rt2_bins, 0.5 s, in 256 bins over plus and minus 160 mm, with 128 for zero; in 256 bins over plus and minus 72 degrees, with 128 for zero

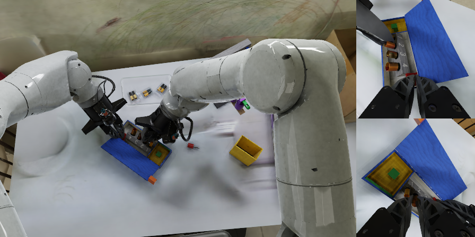R 350 41 44, -23 51 -83, 4 86 51, 10. L 373 125 28, -45 -32 -84, -57 82 -1, 0. Camera 102 -4 864, 34 -6 -94, -12 -99 2

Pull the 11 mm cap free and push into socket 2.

0 128 128 128 128 128 127 175 128 128 128 128 128 128 255
